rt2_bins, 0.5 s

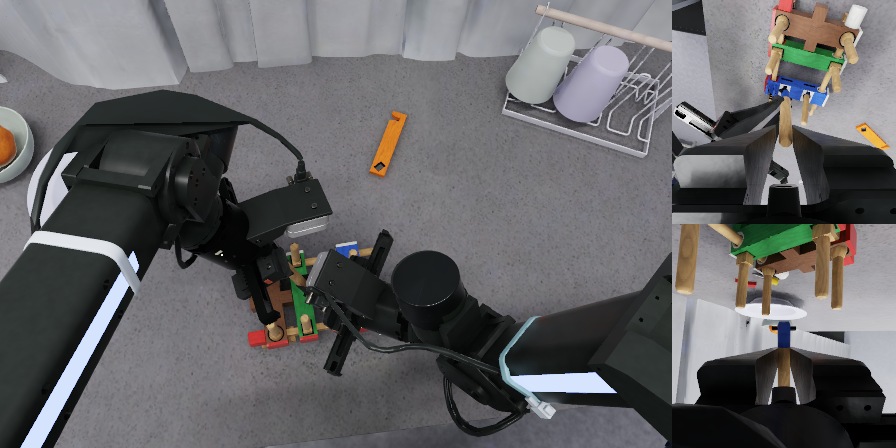R 325 -13 156, 59 68 -44, -77 64 -5, 11. L 337 12 212, -12 -40 -91, 98 7 -17, 15. Camera 157 6 756, 36 -11 -92, -29 -96 1

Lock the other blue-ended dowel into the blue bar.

0 128 128 128 128 129 128 255 129 127 128 127 129 129 255
